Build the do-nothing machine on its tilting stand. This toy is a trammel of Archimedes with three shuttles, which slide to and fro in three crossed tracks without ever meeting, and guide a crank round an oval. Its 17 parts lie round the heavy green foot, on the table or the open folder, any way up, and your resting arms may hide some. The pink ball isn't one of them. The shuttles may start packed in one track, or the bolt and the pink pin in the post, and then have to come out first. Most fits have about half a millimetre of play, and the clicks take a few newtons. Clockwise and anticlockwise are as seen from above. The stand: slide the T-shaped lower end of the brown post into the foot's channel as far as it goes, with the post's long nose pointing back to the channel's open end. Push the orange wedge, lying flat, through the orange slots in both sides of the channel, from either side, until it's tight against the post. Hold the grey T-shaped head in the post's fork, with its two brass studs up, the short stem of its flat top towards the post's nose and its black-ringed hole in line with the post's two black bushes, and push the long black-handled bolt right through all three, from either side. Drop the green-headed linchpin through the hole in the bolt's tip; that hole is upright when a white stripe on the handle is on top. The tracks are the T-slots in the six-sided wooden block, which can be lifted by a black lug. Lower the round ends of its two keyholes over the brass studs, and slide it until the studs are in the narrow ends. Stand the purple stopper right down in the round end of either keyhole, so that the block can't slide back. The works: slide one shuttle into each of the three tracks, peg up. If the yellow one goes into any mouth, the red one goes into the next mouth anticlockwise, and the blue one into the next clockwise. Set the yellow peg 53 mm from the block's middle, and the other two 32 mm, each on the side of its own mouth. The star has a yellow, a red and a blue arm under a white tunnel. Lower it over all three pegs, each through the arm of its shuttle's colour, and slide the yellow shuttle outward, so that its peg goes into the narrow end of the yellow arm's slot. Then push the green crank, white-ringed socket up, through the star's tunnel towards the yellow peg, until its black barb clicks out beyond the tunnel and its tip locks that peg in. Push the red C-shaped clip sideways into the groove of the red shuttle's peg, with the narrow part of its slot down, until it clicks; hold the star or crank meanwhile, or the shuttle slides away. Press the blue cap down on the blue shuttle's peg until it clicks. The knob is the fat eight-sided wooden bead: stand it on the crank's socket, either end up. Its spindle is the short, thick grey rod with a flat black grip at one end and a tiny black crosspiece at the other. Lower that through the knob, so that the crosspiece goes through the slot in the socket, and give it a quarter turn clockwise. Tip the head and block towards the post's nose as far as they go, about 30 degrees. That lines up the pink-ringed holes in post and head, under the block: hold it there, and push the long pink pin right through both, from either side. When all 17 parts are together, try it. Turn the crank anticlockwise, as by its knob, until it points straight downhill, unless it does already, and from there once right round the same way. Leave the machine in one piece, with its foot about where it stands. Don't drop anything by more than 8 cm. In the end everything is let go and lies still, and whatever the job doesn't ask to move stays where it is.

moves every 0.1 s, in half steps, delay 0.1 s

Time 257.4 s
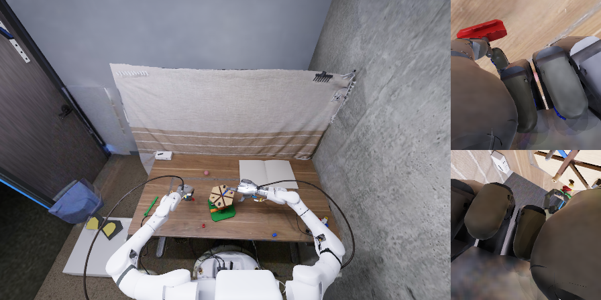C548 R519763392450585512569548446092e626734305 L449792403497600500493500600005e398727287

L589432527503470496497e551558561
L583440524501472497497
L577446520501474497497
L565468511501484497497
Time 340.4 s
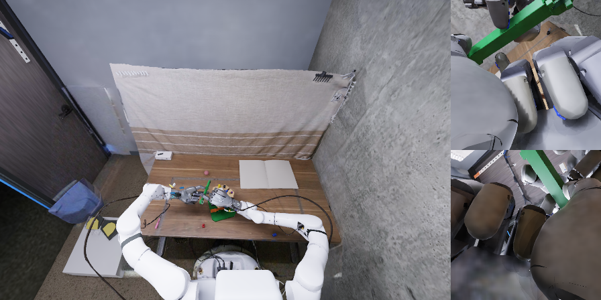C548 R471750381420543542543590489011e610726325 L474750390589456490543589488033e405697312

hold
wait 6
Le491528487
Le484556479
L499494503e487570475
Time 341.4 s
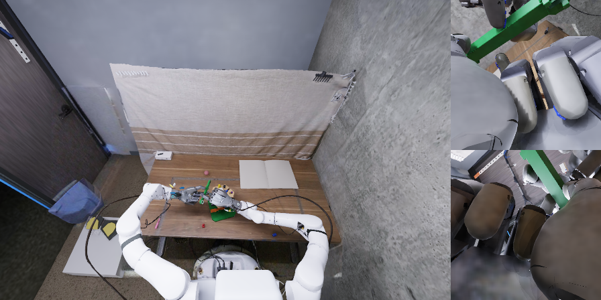C548 R471750382420543542543590489011e610726325 L475751389589456489542590487033e404701311

L498496501e492576477
L491512496e495564478
L485528490494498506500
L484530488494498506500
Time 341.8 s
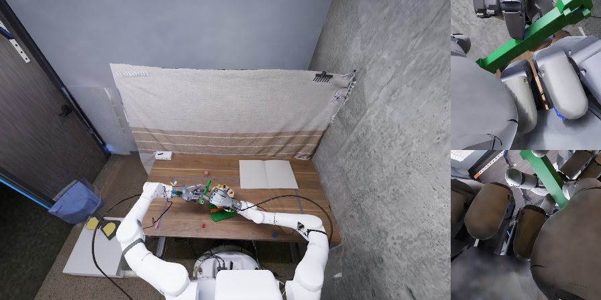C548 R471750382420543542543590489011e610726325 L476746391588453488546588490033e403708309

L484530488495498507500e494526485
L485522492497498506500e496524488
L491510496
L494506497
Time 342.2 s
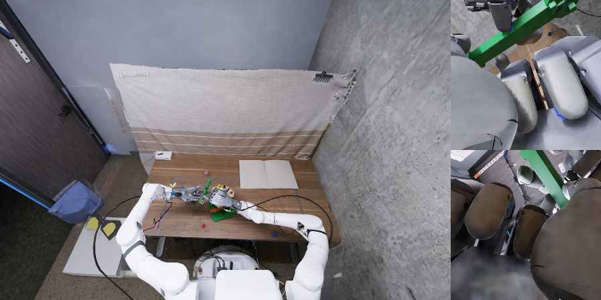C548 R471750382420543542543590489011e610726325 L475750390589455489544589489033e403711308

L496506497
L497504499
hold
hold
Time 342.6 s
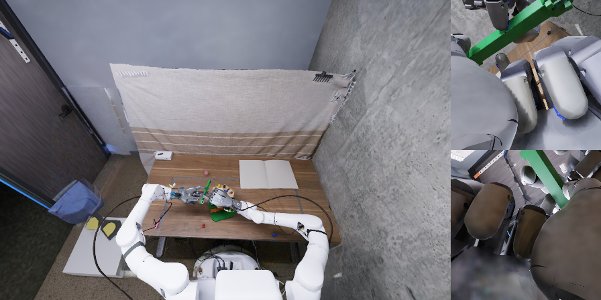C548 R471750382420543542543590489011e610726325 L474750390589456490543589488033e403712308

hold
R512500496500496491492 L477512503
R523498492499492480492 L453524505
R534494496500490470492 L452528508504500503540
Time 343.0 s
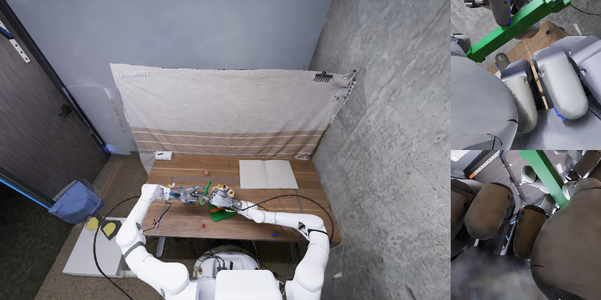C548 R473751380422549539549587489011e612722325 L470752390589456489543590488033e403712308

R540492494501488468492 L462522505508502502540
R543496495502486465492 L481512499519506506539
R544502497502486465492 L494508497528508510522
R544504497502486465492 L502502492534510513511
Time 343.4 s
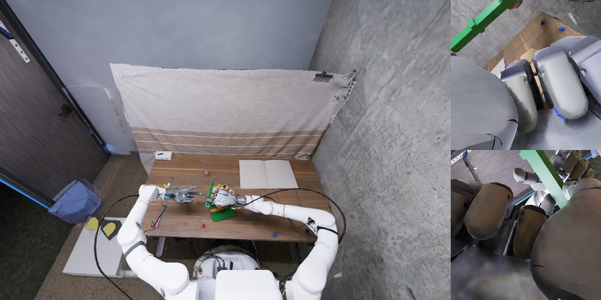C548 R481753377432567531569572494011e618710325 L465756390591462481538592498090e403712307

R544508497502488465492 L502500492534510513500
R542512498501488463492 L503498489536510512500
R541516496501486463492 L503500489536510512500
R538520495502486465492 L503502489534510513500
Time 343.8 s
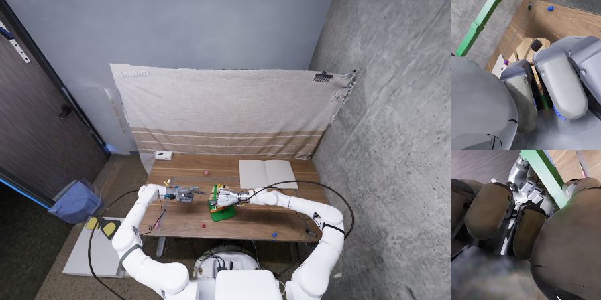C548 R489757375449583524585552501011e619699326 L465756388592478467529594520092e400711303

R536524495502486465492 L506502490534510513500
R536530492501484463492 L506500490536510512500
R535532493501484463492 L505500488536512512500
R535536493499486464492 L503502489534512513500
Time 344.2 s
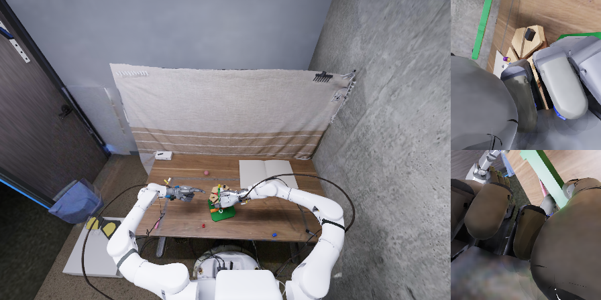C548 R498764373469593519595530511011e615691329 L466757387590497457522588541092e397711298

R535540493499486464492 L503500489534510513500
R534546491500484466492 L503500489536510512500
R531550490500484466492 L505500488536510512500
R520544499500488475492 L505502488534510513500
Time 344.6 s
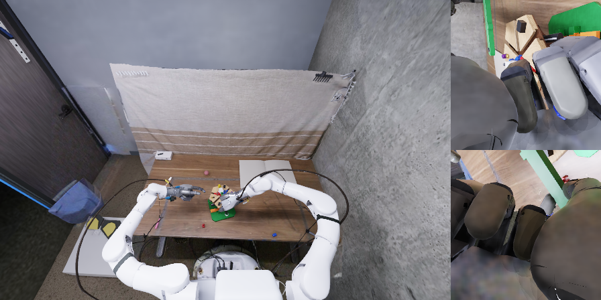C548 R506774371490598516598507520011e607686333 L466757385587518453518577561092e395710293

R510538506501492481492 L505502488534510513500
R499530519500496491492 L505500488534510513500
R491528525 L505500488534512513500
R492518518 L505500488534512513500
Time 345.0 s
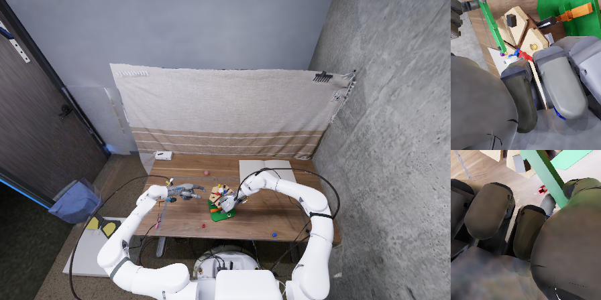C548 R507780375497599517597499524011e600686336 L467758383580538454515561577092e393708288

R495508503 L504502491536510512500
R496502497 L503502489535510511500
R498500496 L504502486533510512500
R498500496 L505502488534510513500
